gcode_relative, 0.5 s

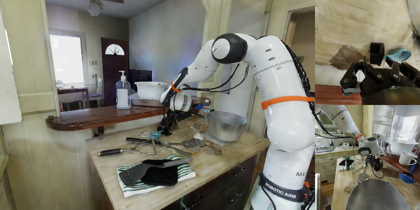R 652 -175 45, 37 -1 -93, 2 100 -1, 71. Camera 16 638 488, 64 -72 -26, -74 -67 3

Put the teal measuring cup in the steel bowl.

G91 G1 X-0.1 Y0.0 Z-0.4 A-0.3 B0.1 C0.0 S6.0
